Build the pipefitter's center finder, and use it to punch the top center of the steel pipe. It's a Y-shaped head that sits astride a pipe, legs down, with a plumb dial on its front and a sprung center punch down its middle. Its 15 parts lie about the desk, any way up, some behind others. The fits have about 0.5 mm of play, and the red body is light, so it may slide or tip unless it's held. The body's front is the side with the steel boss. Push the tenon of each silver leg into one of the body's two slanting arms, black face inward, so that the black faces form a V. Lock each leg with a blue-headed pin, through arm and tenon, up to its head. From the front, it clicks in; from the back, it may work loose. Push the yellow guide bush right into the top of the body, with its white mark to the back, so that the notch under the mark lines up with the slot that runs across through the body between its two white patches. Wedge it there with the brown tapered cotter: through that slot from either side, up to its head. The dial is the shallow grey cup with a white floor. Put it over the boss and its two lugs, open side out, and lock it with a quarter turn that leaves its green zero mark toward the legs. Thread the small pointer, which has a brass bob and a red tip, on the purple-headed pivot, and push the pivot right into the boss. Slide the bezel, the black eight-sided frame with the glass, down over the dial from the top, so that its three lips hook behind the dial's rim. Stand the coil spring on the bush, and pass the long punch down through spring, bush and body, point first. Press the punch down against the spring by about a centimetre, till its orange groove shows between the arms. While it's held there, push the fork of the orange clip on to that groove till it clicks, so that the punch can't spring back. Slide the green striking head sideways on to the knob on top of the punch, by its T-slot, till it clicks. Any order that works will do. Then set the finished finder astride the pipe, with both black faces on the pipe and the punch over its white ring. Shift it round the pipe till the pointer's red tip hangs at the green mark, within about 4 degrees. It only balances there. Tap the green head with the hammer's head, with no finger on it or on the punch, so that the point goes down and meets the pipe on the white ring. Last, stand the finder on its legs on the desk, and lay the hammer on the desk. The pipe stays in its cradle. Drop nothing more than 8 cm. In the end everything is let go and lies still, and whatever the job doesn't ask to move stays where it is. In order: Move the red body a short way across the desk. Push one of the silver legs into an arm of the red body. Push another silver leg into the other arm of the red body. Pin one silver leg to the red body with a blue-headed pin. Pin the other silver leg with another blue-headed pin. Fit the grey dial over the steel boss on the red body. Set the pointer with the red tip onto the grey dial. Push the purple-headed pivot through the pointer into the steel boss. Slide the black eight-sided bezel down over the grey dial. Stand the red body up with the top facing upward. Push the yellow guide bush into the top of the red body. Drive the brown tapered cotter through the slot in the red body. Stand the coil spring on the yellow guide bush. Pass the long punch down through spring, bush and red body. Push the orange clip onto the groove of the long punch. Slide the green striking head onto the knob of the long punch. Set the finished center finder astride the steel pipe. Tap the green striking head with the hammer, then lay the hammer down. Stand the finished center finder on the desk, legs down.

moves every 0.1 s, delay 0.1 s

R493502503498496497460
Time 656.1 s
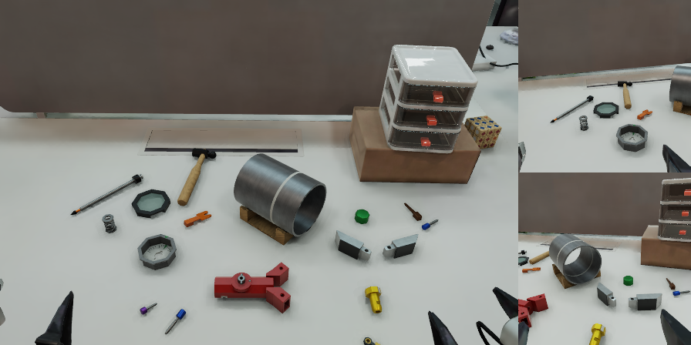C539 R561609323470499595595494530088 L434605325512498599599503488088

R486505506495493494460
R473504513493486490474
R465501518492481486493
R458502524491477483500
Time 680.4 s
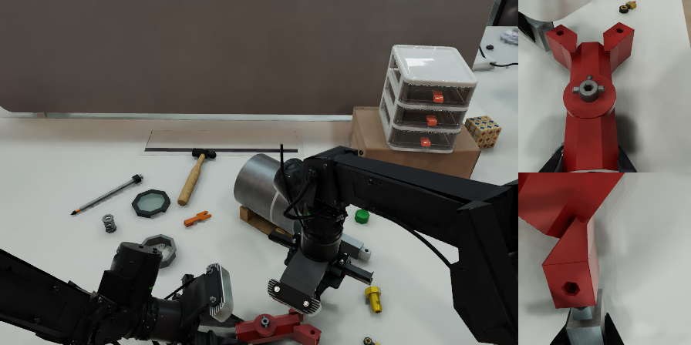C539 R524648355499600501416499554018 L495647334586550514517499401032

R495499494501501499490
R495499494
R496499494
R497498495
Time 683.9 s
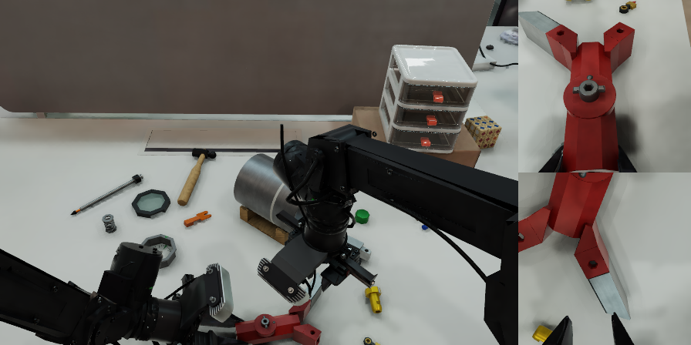C539 R524636350500600503438498579027 L495647334586550514517499401032

R509500499500545505500
R508500501500546505500
R508500502499546505500
R508500502499545505500
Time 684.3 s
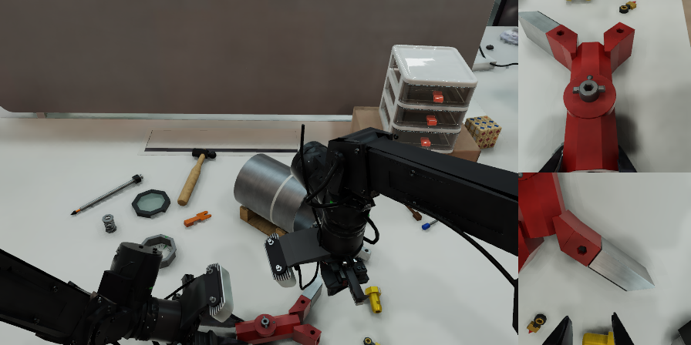C539 R528636348497600503489497599027 L495647334586550514517499401032

R508499503499545506500
R507499504499546506500
R507500505498546506500
R507500505498546505500
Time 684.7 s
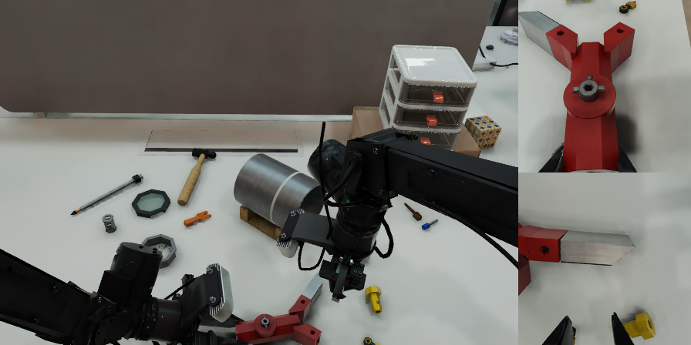C539 R531636349494600504544499590027 L495647334586550514517499401032

R507499506498546505500
R508499507498545506500
R508499509498545506500
R508499510497546506500
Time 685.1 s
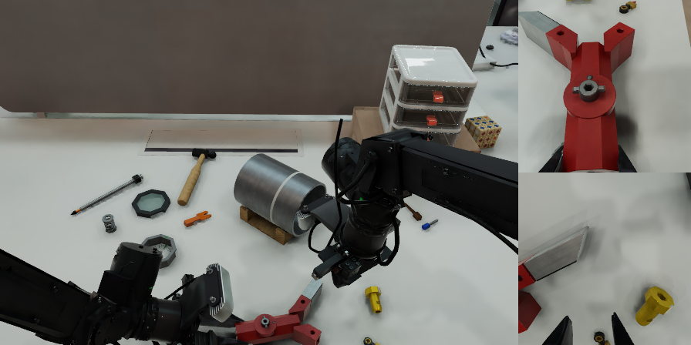C539 R534636350491600505585505552027 L495647334586550514517499401032

R507500510497545506500
R506500510497545506500
R507500512497545506500
R508500513496546506500
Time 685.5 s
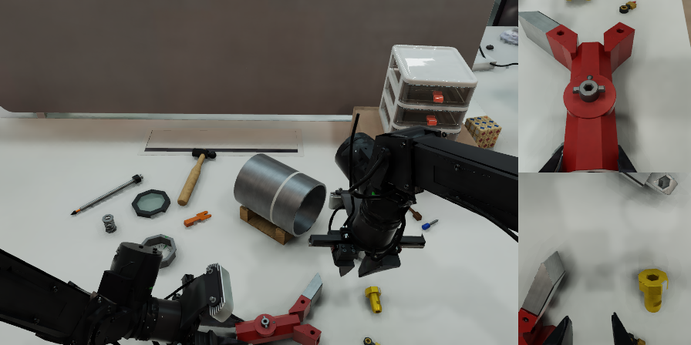C539 R536635353488599506599512498027 L495647334586550514517499401032

R508500514496546507500
R507501515496545507500
R507501516495545507500
R507501516495545507500
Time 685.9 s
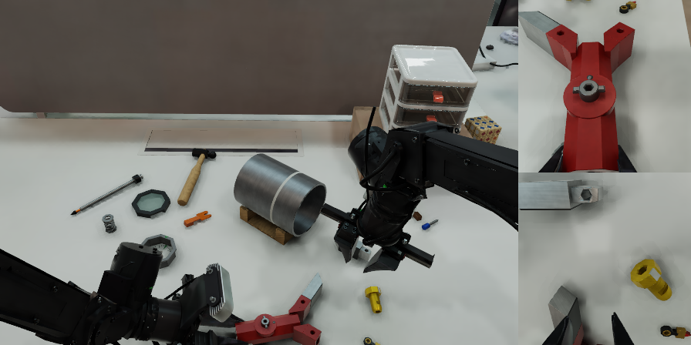C539 R539635357485599508581517444027 L495647334586550514517499401032

R507501516495545507500
R507501517494545507500
R507500518494545507500
R508501517493545507500
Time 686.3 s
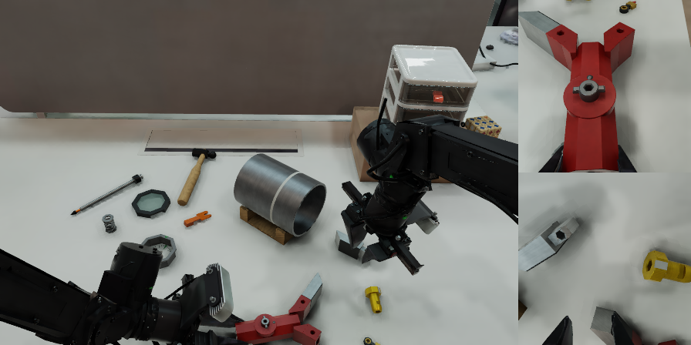C539 R541634363482598510537516409027 L495647334586550514517499401032

R507501517493545507500
R507501517492545507500
R507501518492544507500
R507501518492543508500
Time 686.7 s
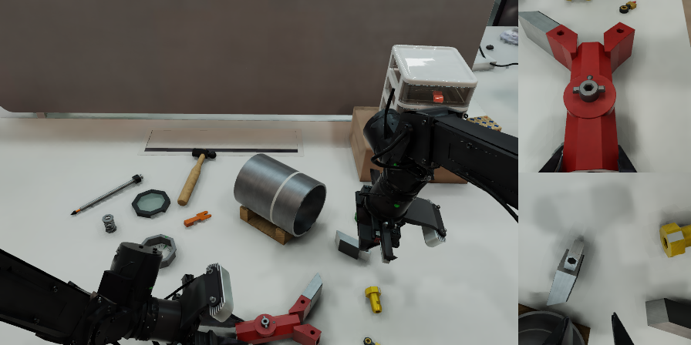C539 R543634370480597512482509402027 L495647334586550514517499401032

R506502516494536506500
R504502513495528505500
R501502507497516502500
R498502502498506501500
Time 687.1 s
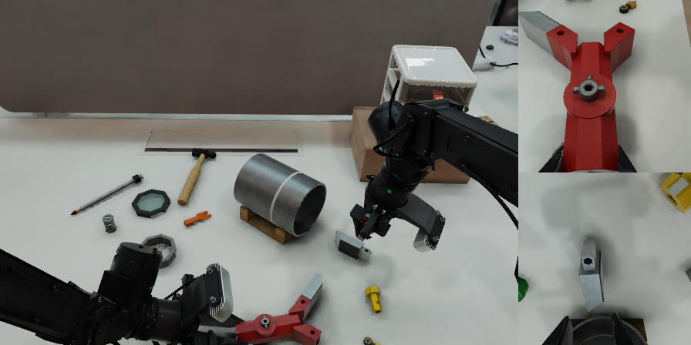C539 R544634375478597514444500417027 L495647334586550514517499401032

R499502501
R500503501
R501503501
R501503501
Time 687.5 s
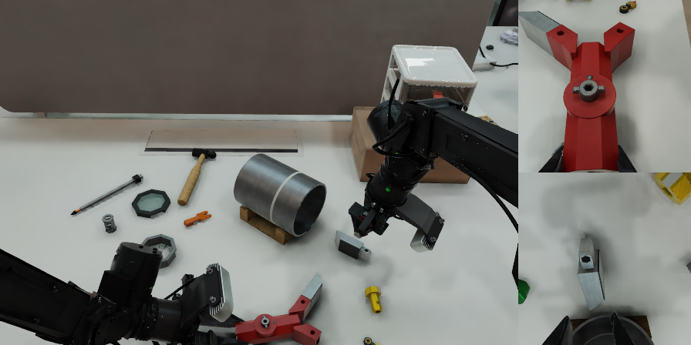C539 R544634376478597514442498419027 L495647334586550514517499401032

R501503501
R501503501
R501502501
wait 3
R499511504501500499500
R498521507502500499500
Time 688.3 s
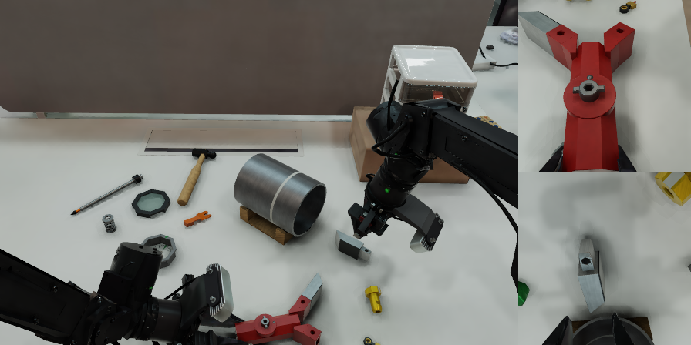C539 R544635376478597514441498419027 L495647334586550514517499401032

R497525507
R496521506
R496517505
R496515504
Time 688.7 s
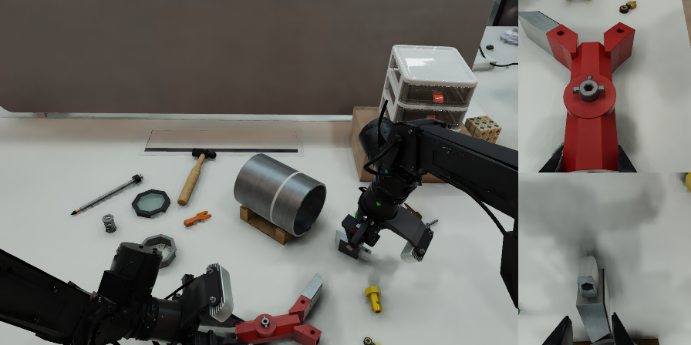C539 R542643378479597515442500419027 L495647334586550514517499401032

R498512503
R498508502
R501504501
R504502501500501500500
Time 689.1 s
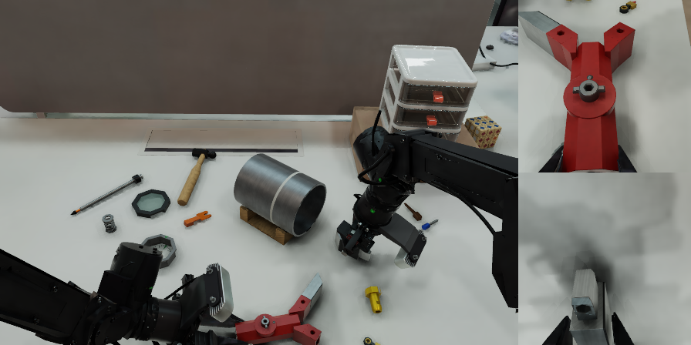C539 R541647379479596515442500419027 L495647334586550514517499401032

R504501500
R502501500
R502500500500501500473
R501500500500501500473
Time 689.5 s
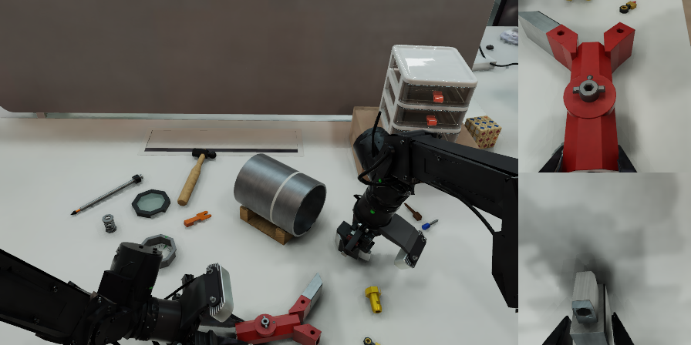C539 R542648379479596515441500419022 L495647334586550514517499401032

R501500500500501500483
R502500500500500500483
R502500500500500500483
R501500500
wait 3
R501496499
R501493498
R499484492500495498490
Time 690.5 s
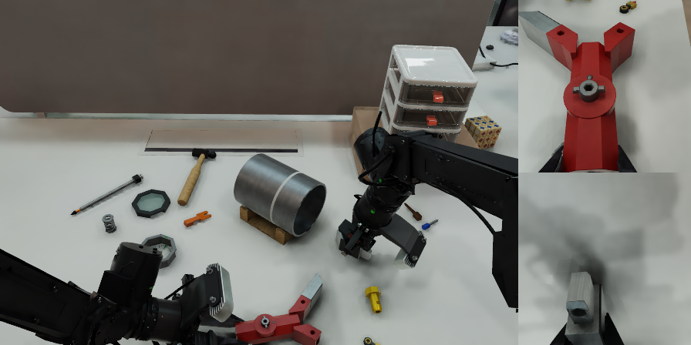C539 R542648379478596515441499420018 L495647334586550514517499401032

R495475486501489497490
R493472476502478495490
R491474469502470494490
R492480463501463492490
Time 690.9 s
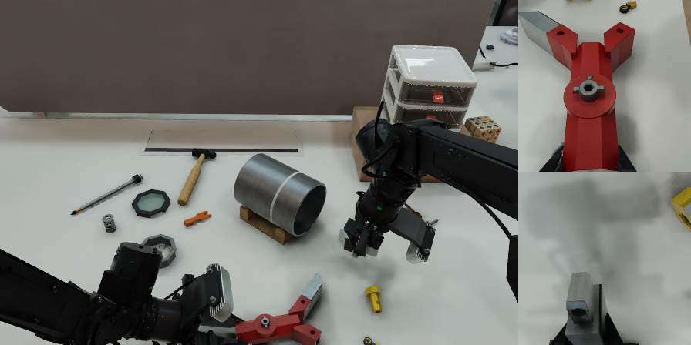C539 R542640373481597513455503411018 L495647334586550514517499401032

R494483461501459491490
R494485461501457492490
R493487462501456492490
R493489464501455493490
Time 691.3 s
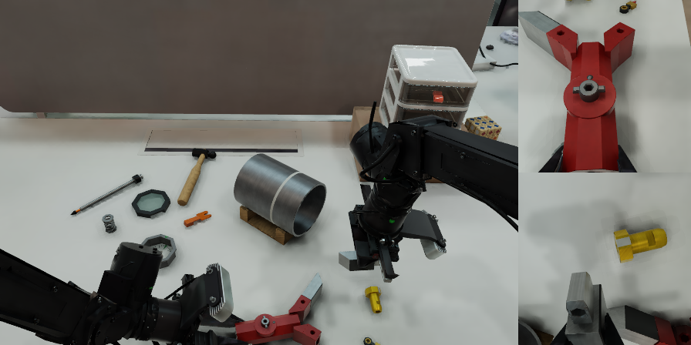C539 R540635358487599505504506400018 L495647334586550514517499401032

R493490465500454493490
R495493467499454494490
R495494469499455494490
R495496471498455495490
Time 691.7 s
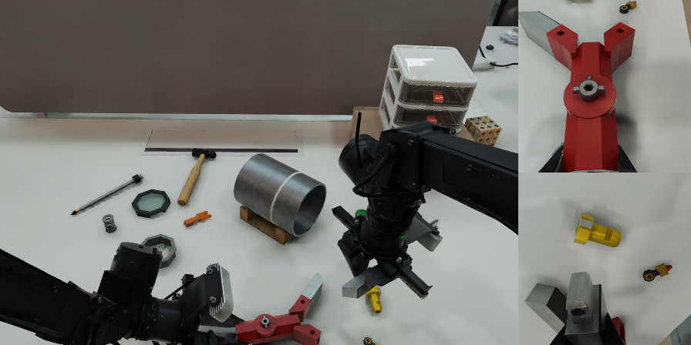C539 R538632345494600498558502419018 L495647334586550514517499401032

R494497472498455495490
R495500474497455496490
R495501476496455496490
R496503479495455496490
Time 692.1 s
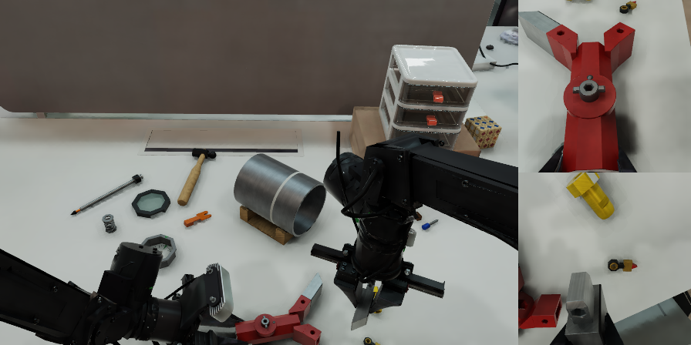C539 R537632335501600493592496462018 L495647334586550514517499401032

R496504480494454497490
R496506482494454498490
R496508483493455498490
R495510486492455498490
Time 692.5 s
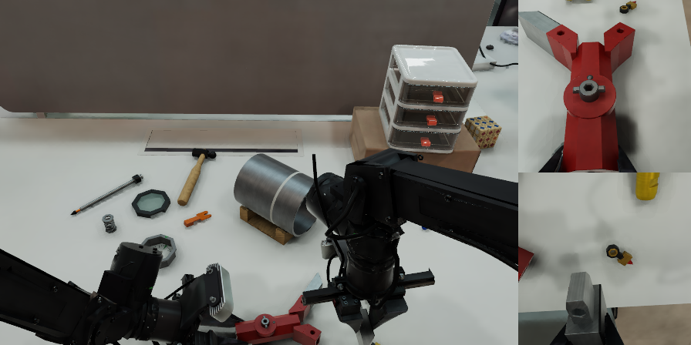C539 R536635328510599490598492518018 L495647334586550514517499401032

R495513489492456498490
R496516491491459498490
R495517494491462499490
R494519497493470500490
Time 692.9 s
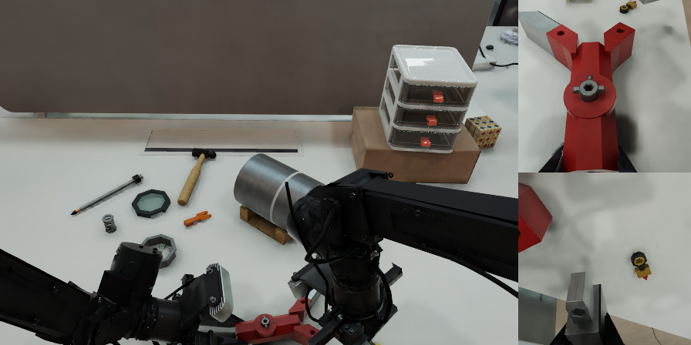C539 R535640325518597487575494566018 L495647334586550514517499401032

R493521499494477500490
R494516501496487500490
R494511500498494500490
R497504500
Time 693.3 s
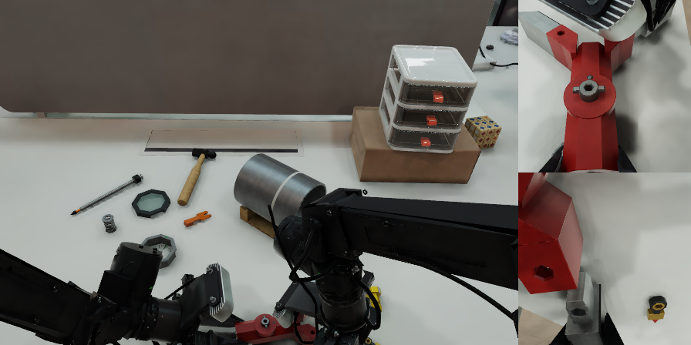C539 R534647325522597486557499582018 L495647334586550514517499401032

R499501499
hold
hold
hold
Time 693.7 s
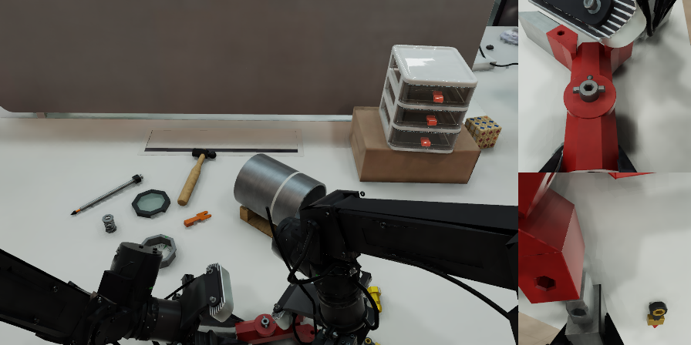C539 R533647325522597487556498583018 L495647334586550514517499401032

hold
R497500499
R495500499498501500490
R494500499
R492499499
R492499499499500502490
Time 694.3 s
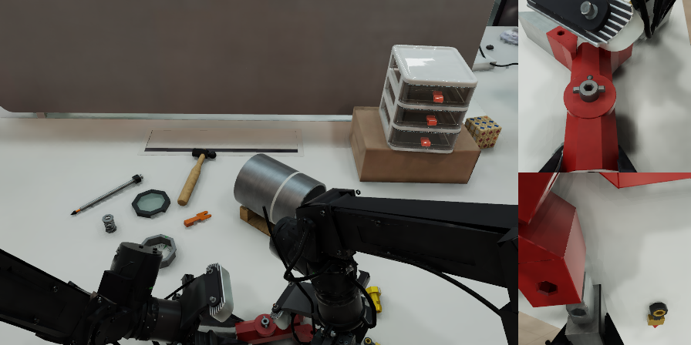C539 R533647325524596485556499583018 L495647334586550514517499401032

R493499499
R496499499
R497499498
R498499498
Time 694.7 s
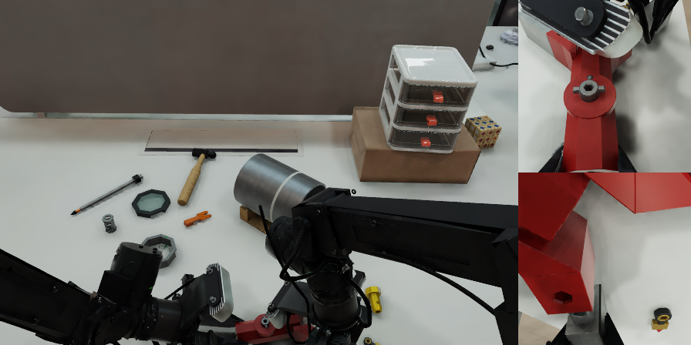C539 R531647325522596485556500583018 L495647334586550514517499401032

R498499498
R498499498
R498499498
hold
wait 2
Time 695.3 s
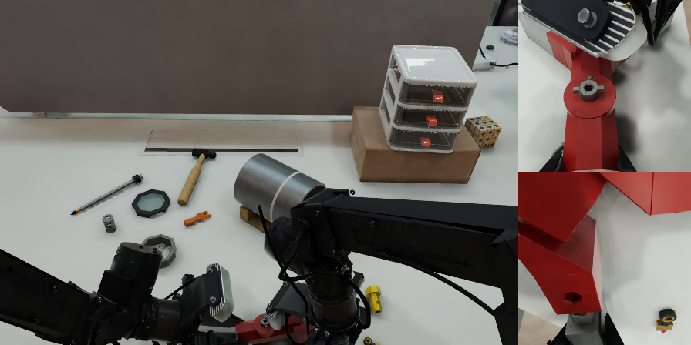C539 R531647325522596484555501583018 L495647334586550514517499401032

hold
R501500502
R501500503
R502500503501501500490
R503500503
R503500503
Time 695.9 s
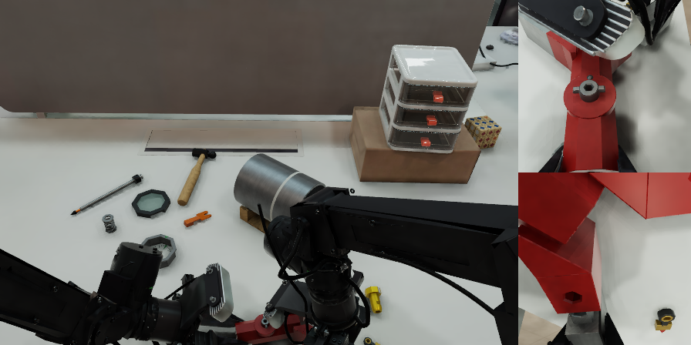C539 R531647325521596485556501583018 L495647334586550514517499401032

R503500503
R502500503
R501499502
hold
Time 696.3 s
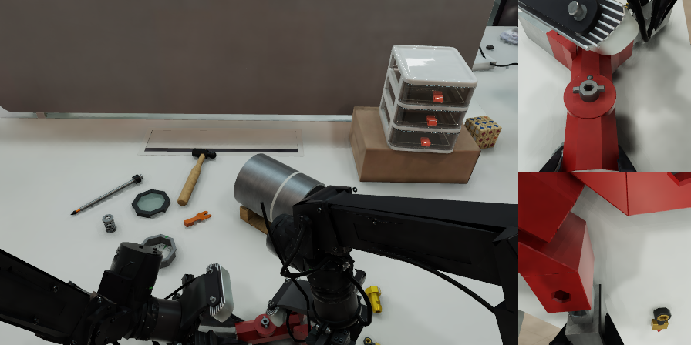C539 R531647326521596485557501582018 L495647334586550514517499401032

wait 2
R499500501
R497501501
R495501501
R495501501
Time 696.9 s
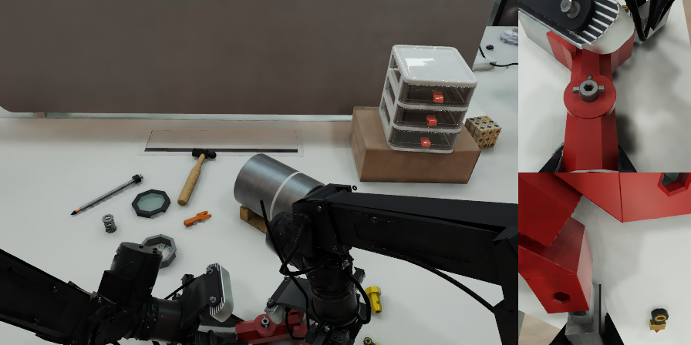C539 R531647326521597485557501582018 L495647334586550514517499401032

R493501502
R493501503
R493500504
R494500503
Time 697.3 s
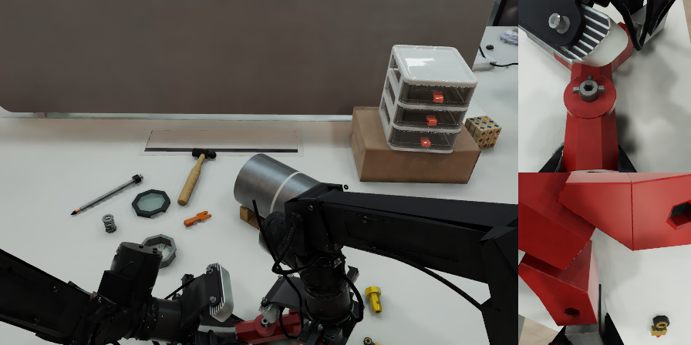C539 R529647327521597485556500583018 L495647334585550514517499401032

R494501502
R493501503
R493501503
R493501502
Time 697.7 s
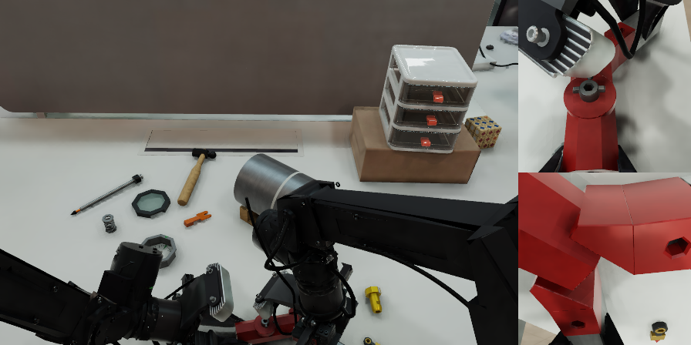C539 R527647328522596485556500583018 L495647334585550514517499401032

R493501503
R493501502
R494501502
R494501502
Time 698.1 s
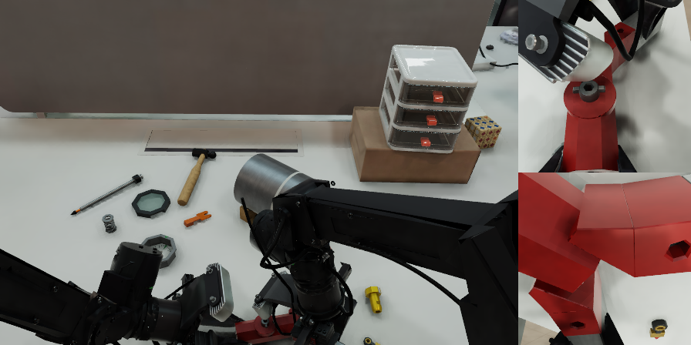C539 R527647328524596484556500583018 L494647334585550514517499401032

R493501502
R493501502
R494501502
R494501501
R495501501
R495501501
R495501501
R495501502500500501490
R495500503
R496500502500500500490
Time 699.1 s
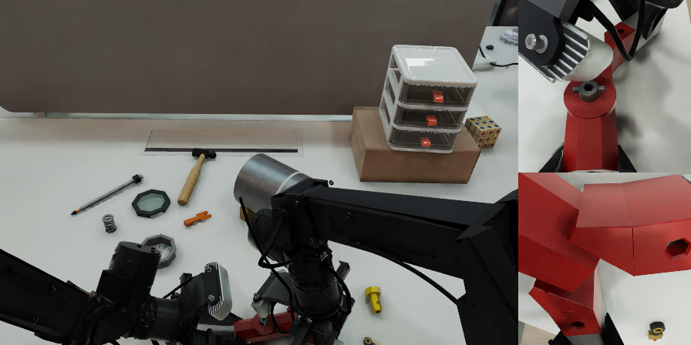C539 R526647329524596485556499583018 L494647335585550515518499402032

R496500502 L501501497
R495500502 L501501497
R495500503 L501501497
R494501503 L502501497
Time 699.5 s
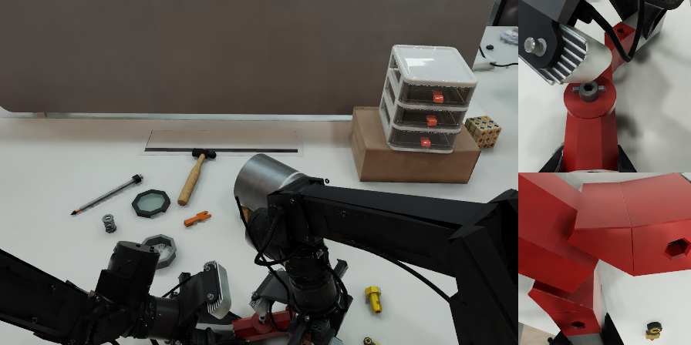C539 R526647330525595484556499583018 L493647335585550516519499402032

R494501503 L502501496
R494501503 L502501496
R494501502 L502501495
R494501502 L503501495
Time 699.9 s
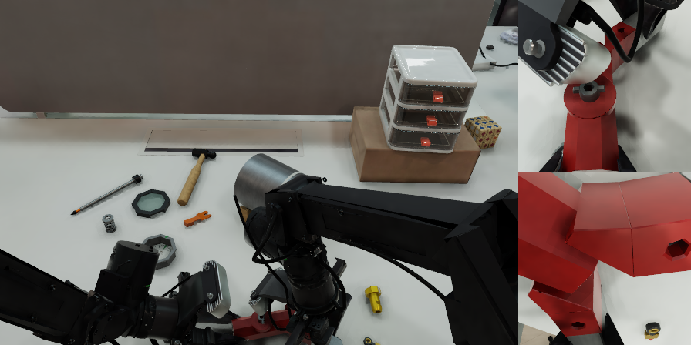C539 R526647330526595484556499583018 L493647336585550517519500402032

R494501502 L503501495
R494501502 L503501495
R494501502 L503501495
R494501502 L503501495
R494501502 L503501495
R498500502501501501490 L502500497499501500490
R502499502 L500499499500500500490
R501500502501501500514 L500499499500500500514
R501500502501501500510 L501499499500500499511
R503499500500501499508 L502499498499501499508
R512498497498500495500 L506492494499505495500
